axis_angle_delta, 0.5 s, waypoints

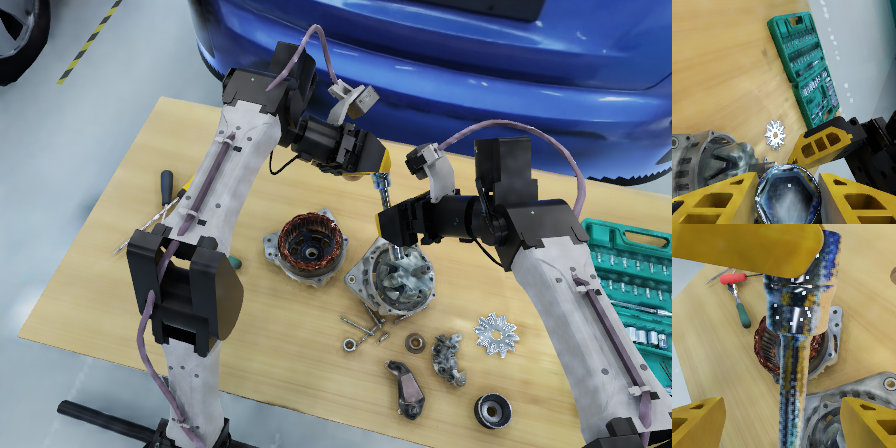R 393 39 240, 19 78 -60, 73 -52 -44, 57. L 450 81 270, 15 -86 -49, -35 -51 79, 29. Camera 47 37 824, 46 12 -88, 26 -97 0

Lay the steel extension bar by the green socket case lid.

right position: -0.1 0.2 -0.8; rotation: -0.09 0.99 -0.15 1.0; gripper: 5.6
left position: -0.2 -0.2 1.3; rotation: -0.59 -0.80 -0.11 2.0; gripper: 0.0
